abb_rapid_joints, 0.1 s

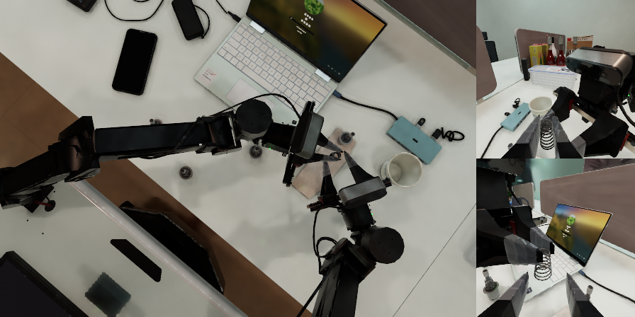R joints -6 119 61 59 -65 -2, 488 -213 155, 54 84 -2, 84 -54 2, 41. L joints -40 145 116 29 30 1, 486 -200 190, 36 -93 0, -93 -36 0, 13. Camera 294 -110 889, 10 7 -99, 62 -78 0
T_ROB_R: MoveAbsJ [-6.5,119.2,60.6,58.7,-65.0,-2.0], vmax, fine, tool0;
T_ROB_R: g_MoveTo 41.3;
T_ROB_L: MoveAbsJ [-39.8,144.6,115.6,29.2,30.0,1.3], vmax, fine, tool0;
T_ROB_L: g_MoveTo 13.4;

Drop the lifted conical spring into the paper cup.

T_ROB_R: MoveAbsJ [-6.2,120.6,62.5,59.5,-67.7,0.2], vmax, fine, tool0;
T_ROB_R: g_MoveTo 41.9;
T_ROB_L: MoveAbsJ [-39.8,144.7,115.6,29.2,30.0,1.3], vmax, fine, tool0;
T_ROB_L: g_MoveTo 7.1;
